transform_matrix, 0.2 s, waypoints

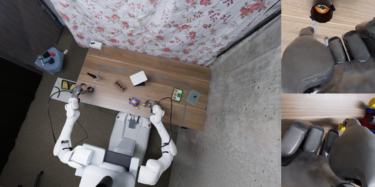R 447 -90 31, -40 58 -71, -69 32 65, 13, tips -24 -159 231, -23 -179 231, 0 -139 141, 17 -145 132, 34 -150 121. L 463 524 114, 26 -23 -94, 59 81 -3, 36, tips -43 146 235, -42 192 234, -8 139 139, 10 147 132, 30 150 125. Camera 310 -83 1305, 19 5 -98, 25 -97 0
right matrix: -0.603 -0.688 -0.403 0.447 -0.749 0.316 0.582 -0.090 -0.273 0.653 -0.706 0.031; gripper: 0.013; thumb: -0.024 -0.159 0.231; index: -0.023 -0.179 0.231; middle: 0.000 -0.139 0.141; ring: 0.017 -0.145 0.132; little: 0.034 -0.150 0.121
left matrix: -0.765 0.590 0.257 0.463 0.546 0.806 -0.228 0.524 -0.342 -0.035 -0.939 0.114; gripper: 0.036; thumb: -0.043 0.146 0.235; index: -0.042 0.192 0.234; middle: -0.008 0.139 0.139; ring: 0.010 0.147 0.132; little: 0.030 0.150 0.125

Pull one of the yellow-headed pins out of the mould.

right matrix: -0.604 -0.688 -0.401 0.442 -0.747 0.314 0.586 -0.105 -0.278 0.654 -0.704 0.031; gripper: 0.000
left matrix: -0.766 0.590 0.256 0.464 0.545 0.806 -0.229 0.524 -0.341 -0.036 -0.939 0.114; gripper: 0.039; index: -0.042 0.191 0.234
